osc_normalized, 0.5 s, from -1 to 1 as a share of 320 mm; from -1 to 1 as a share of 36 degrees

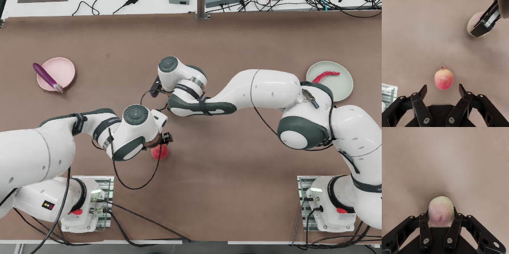R 416 118 31, 0 0 -100, 90 -43 0, 63. L 193 204 111, -1 1 -100, 23 -97 -1, 88. Camera -28 31 1059, 30 3 -95, -1 -100 -3

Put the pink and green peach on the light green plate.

[0.009, -0.067, 0.201, 0.001, 0.002, 0.000, 0.49, 0.000, -0.003, -0.002, -0.001, 0.005, 0.002, -1.00]
